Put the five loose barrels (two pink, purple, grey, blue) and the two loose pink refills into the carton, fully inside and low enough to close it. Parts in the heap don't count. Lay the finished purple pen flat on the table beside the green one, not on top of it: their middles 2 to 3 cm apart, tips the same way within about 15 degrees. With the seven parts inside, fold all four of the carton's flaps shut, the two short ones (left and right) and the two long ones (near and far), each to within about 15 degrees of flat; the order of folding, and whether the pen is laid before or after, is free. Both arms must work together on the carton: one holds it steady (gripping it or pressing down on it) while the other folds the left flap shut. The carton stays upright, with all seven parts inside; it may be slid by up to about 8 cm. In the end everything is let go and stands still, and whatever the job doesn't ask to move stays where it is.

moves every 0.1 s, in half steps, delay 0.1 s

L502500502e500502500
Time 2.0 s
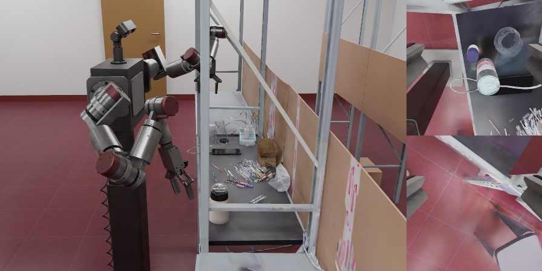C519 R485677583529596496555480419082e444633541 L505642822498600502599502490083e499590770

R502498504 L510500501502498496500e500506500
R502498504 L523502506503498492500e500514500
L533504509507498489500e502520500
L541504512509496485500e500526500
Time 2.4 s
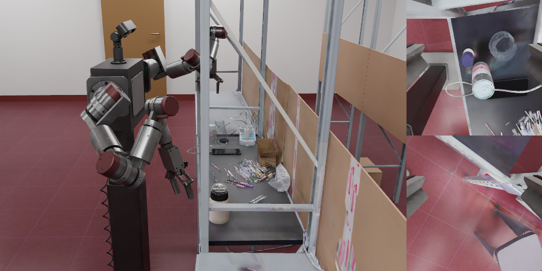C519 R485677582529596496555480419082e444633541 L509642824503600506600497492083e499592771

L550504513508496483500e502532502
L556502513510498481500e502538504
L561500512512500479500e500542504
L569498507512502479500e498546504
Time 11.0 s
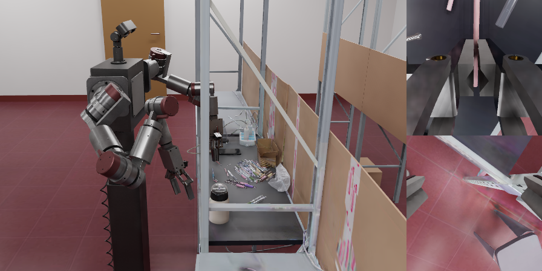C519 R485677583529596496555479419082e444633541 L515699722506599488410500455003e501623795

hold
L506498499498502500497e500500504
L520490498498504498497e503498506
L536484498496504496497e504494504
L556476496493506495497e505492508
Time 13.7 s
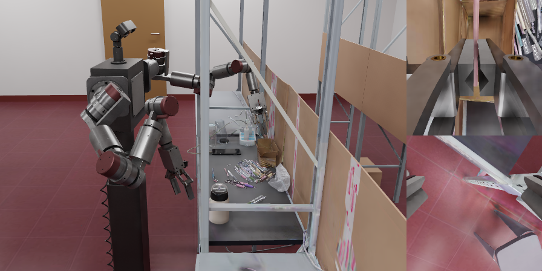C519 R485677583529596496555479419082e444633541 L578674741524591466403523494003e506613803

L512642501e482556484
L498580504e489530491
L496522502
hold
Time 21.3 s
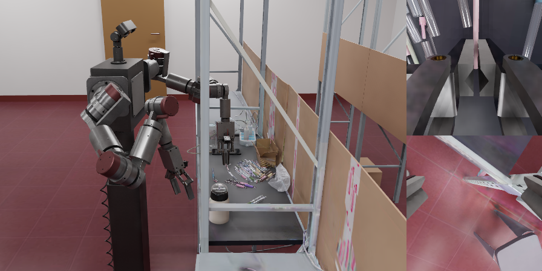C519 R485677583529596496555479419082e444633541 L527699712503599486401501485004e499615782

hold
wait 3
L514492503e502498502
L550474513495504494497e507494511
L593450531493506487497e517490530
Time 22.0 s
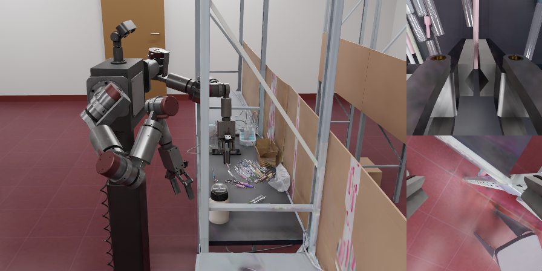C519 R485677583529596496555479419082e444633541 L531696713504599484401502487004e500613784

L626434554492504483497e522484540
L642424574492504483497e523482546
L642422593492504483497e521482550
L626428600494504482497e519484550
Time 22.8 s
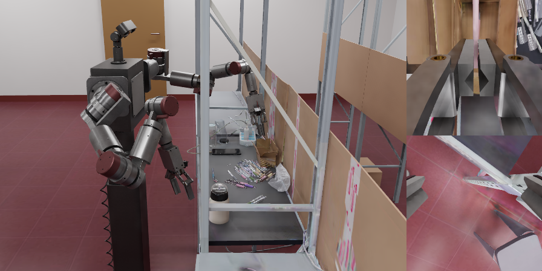C519 R485677583529596496555479419082e444633541 L576671744523594477403523494004e506608799

L502498504
hold
hold
hold
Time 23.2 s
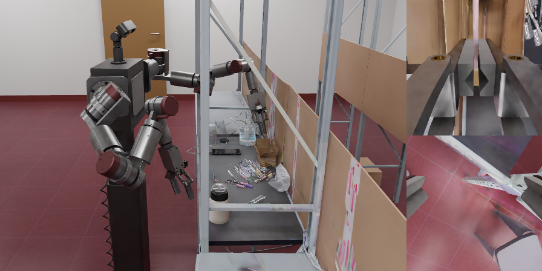C519 R485677583529596496555479419082e444633541 L576671745524594477403523494004e507609800

hold
L506544497e495518494
L514624499e487554489
L508644503e483562490
L498582504e489532493
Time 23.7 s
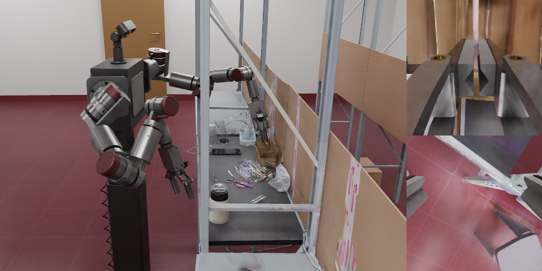C519 R485677583529596496555479419082e444633541 L579690745524594477403523493004e505614800

L496522502
hold
hold
hold
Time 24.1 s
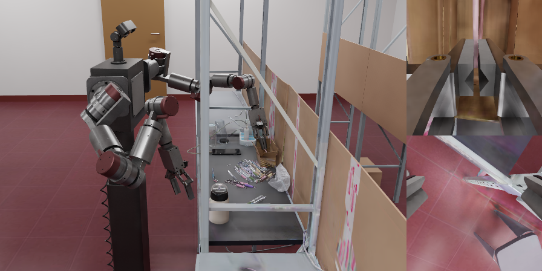C519 R485677583529596496555479419082e444633541 L578692746524594477403523494004e504618799

hold
L502512500
L504522500
L502528500
L500530500
L500528500
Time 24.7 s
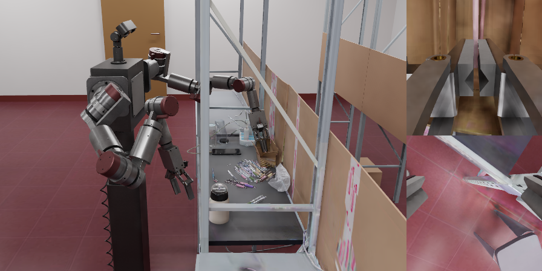C519 R485677583529596496555479419082e444633541 L579697745524594477403523494004e504619798

L500516500500500502514
L500504498500500500507
hold
hold
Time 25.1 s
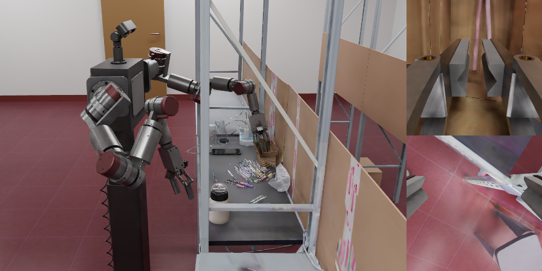C519 R485677583529596496555479419082e444633541 L579699744524594476403523495010e503620797

L498488502
L498476502
L498472500
L498470500
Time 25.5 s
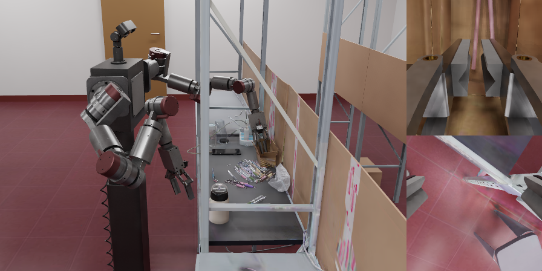C519 R485677583529596496555479419082e444633541 L578696745523594477403523494010e504619798

L498470500
L500478500
L496478498500500500507
L490476499500500500507
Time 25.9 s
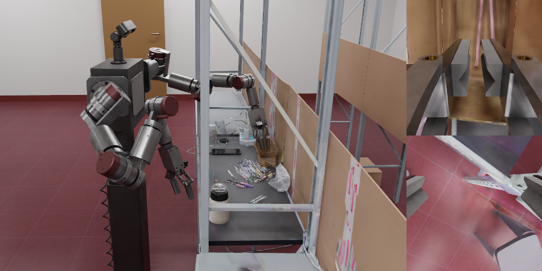C519 R485677583529596496555479419082e444633541 L578691745523594477403523494012e504617800

L488474499500500500505
L488474501
L488474501
L492480501
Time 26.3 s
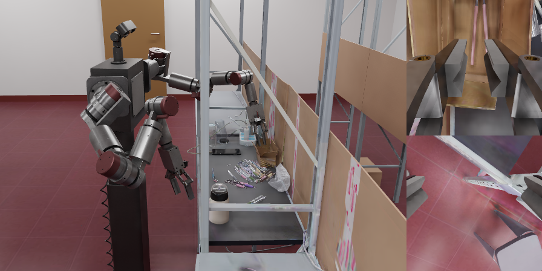C519 R485677583529596496555479419082e444633541 L575686744523595477403522494016e505617801

L492480501500500500508
L488476499500500500508
L488474499500500500505
L490474499
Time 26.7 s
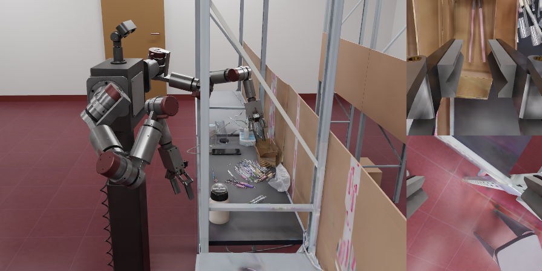C519 R485677583529596496555479419082e444633541 L573680745523595477403522494023e505616803

L488474499
L490480501
L496490500
hold
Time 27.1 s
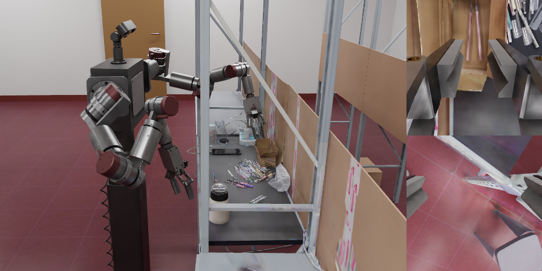C519 R485677583529596496555479419082e444633541 L571677745523595477403522494023e506615804

hold
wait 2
L479510472500502502500e497502488
L418536402501504512500e489502449
L343564333504508522500e474502402
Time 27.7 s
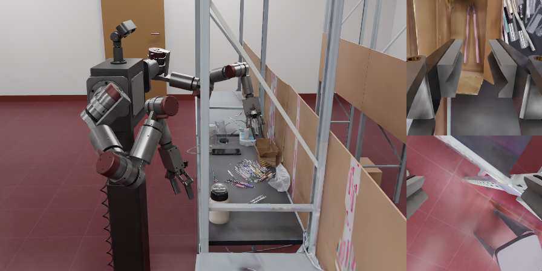C519 R485677583529596496555479419082e444633541 L564679736520595477402518493023e504615797

L286578312509510525500e458502378
L264578332512510523500e446500377
L285566377514508517500e443500395
L359540432509504511500e459500436
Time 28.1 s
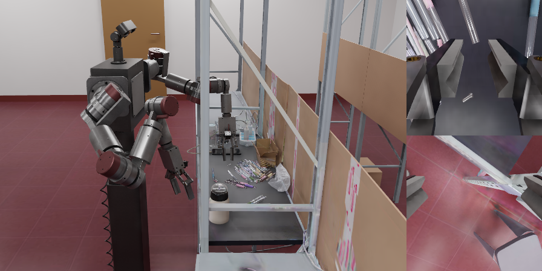C519 R485677583529596496555479419082e444633541 L519695702502599484400502498023e497615778

L441516474502504504500e481500474
L489502493
hold
hold
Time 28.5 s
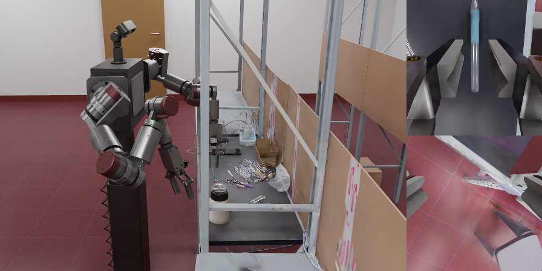C519 R485677583529596496555479419082e444633541 L511697699500599485400500499023e493615772

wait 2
L500512502
L500524504
L501528506
L501528506500502500500
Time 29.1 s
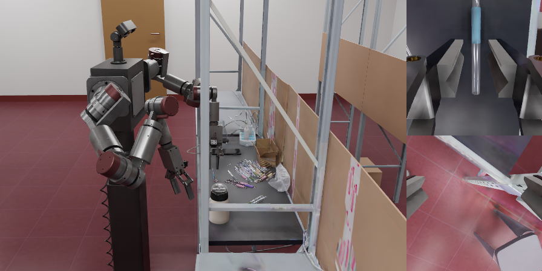C519 R485677583529596496555479419082e444633541 L512701699500599485400500499023e493617772

L498526504
L498524502e500496498
L500516500e502488498
L502510502
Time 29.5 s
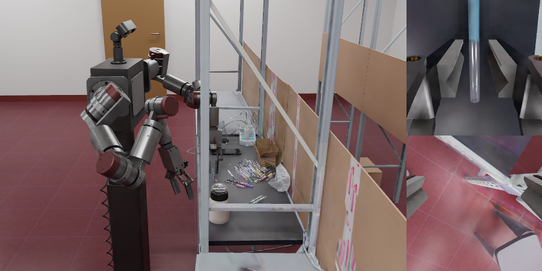C519 R485677583529596496555479419082e444633541 L511706700500599485400500500023e493618773

L502508500
L502504500500500500477
L500500500500500500477
L500500500500500500488
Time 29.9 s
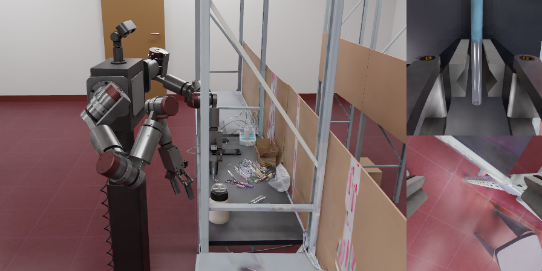C519 R485677583529596496555479419082e444633541 L512706700500599485400500500011e493618773

L500500500500500500492e502490498
L500500500500500500492e502490498
L502500502502500500492
L500488500
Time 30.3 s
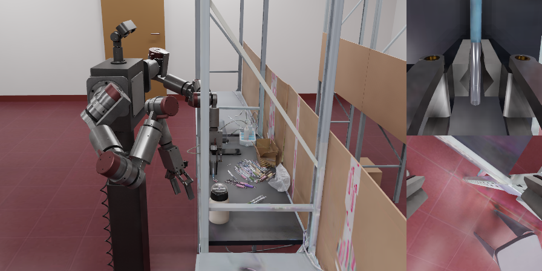C519 R485677583529596496555479419082e444633541 L512707700500599485400500500009e493616773

L500476498
L502470500
L502470500
L502472500
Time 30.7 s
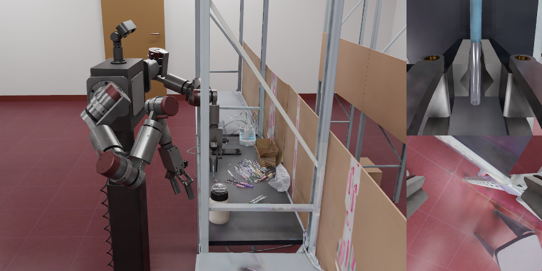C519 R485677583529596496555479419082e444633541 L512701700500599486400500500009e494614773

L500474500
L500486500e509480505
L502496502e507484505
L504498502
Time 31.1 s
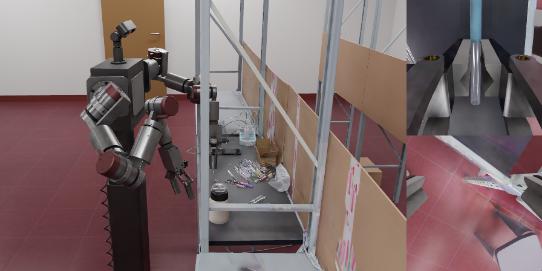C519 R485677583529596496555479419082e444633541 L511698700500599486400500500009e495611773

hold
hold
hold
hold
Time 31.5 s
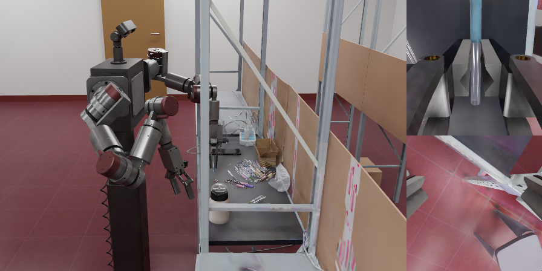C519 R485677583529596496555479419082e444633541 L512698700500599486400500500009e495611773

hold
hold
L516492500496500498492e507500509
L557474506491500495492e516502524
L613452521485498491492e524502542
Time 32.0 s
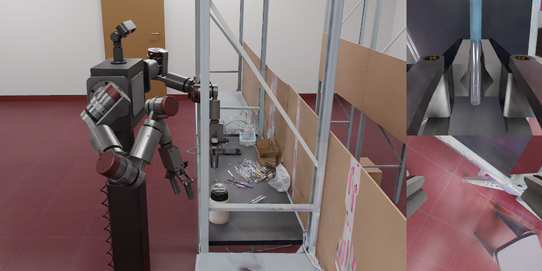C519 R485677583529596496555479419082e444633541 L515696700501599484400501501009e496610775

L657436543481496488492e532502559
L686428576480492484492e535502573
L691430606484490481492e532504579
L673440626488488483492e526506576
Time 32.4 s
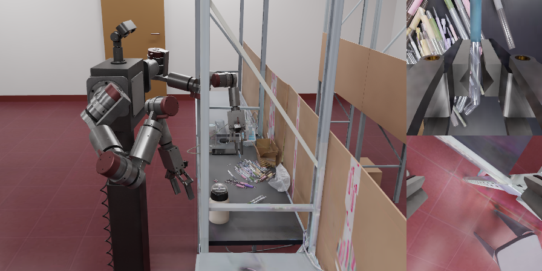C519 R485677583529596496555479419082e444633541 L548683711512595471401512499009e502611787

L644454633490488485492e521506570
L606468614495490488492e514506559
L562486576497492494492e507502533
L523494530e503500514
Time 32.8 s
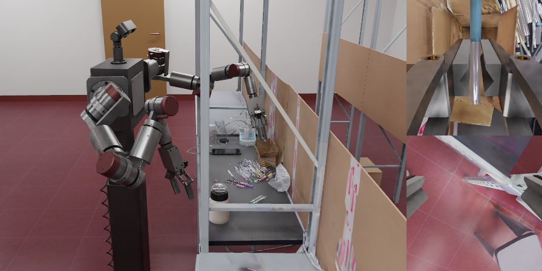C519 R485677583529596496555479419082e444633541 L577674737524591467403522490009e506612800

L505500508
hold
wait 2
L506538497e495514494
L512608497e487544487
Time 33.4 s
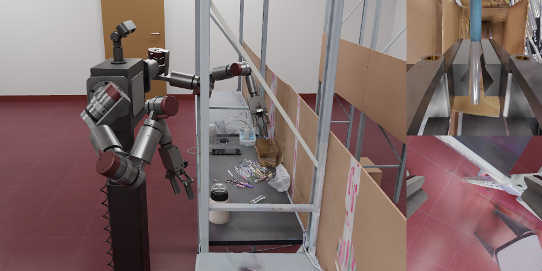C519 R485677583529596496555479419082e444633541 L578676738525591467403523490009e506614801

L508624501e483550488
L498570502e491526491
L496518500
hold
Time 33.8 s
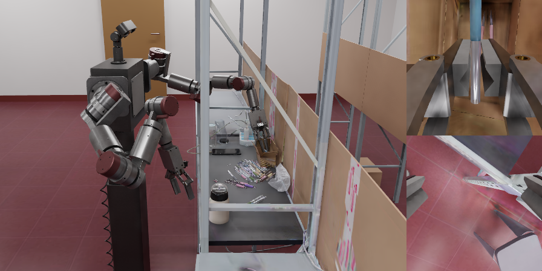C519 R485677583529596496555479419082e444633541 L579692738524591467403522490009e504620800

hold
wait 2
L502512500
L504524500
L502530500
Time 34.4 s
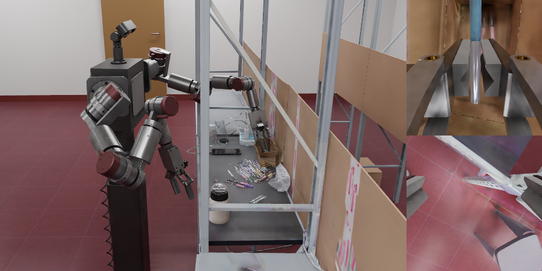C519 R485677583529596496555479419082e444633541 L579694738525591467403523490009e504620799

L500528500
L502528500
L500516500500500500514
L498502498500500500507
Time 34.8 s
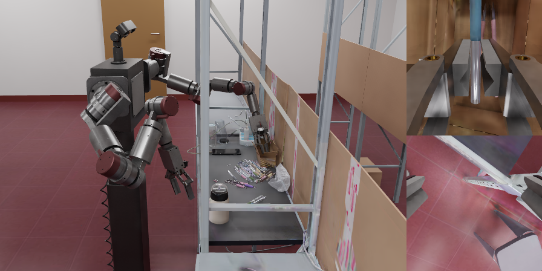C519 R485677583529596496555479419082e444633541 L580699738525591467403523490010e503622798

hold
hold
L500488500
L498476500
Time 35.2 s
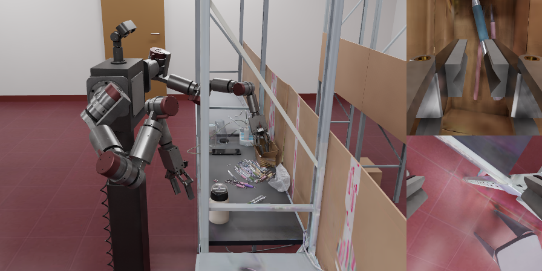C519 R485677583529596496555479419082e444633541 L579699737524591467403522490016e503622798

L498472500
L500472500
L500472500
L500476500
